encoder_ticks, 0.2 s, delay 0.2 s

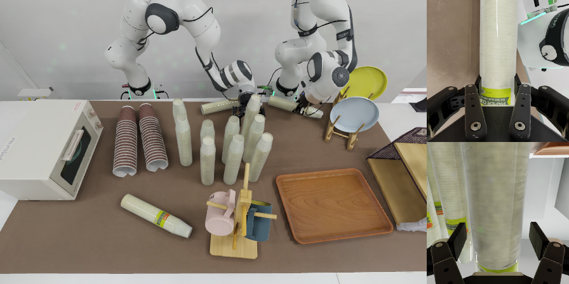R joints 62 34 15 -111 -105 89 -37, 396 136 124, 100 -6 1, 6 100 0, 76. L joints 5 -29 -10 -168 -7 112 118, 191 419 29, -45 -5 -89, -84 37 41, 47. Camera 976 -44 797, -59 3 -81, 2 100 2
2753,2433,2215,787,853,3062,1630,76,2101,1715,1938,139,1965,3322,3394,47

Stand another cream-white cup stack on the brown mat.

2784,2331,2268,733,946,3023,1593,76,2099,1688,1942,149,1970,3280,3408,6
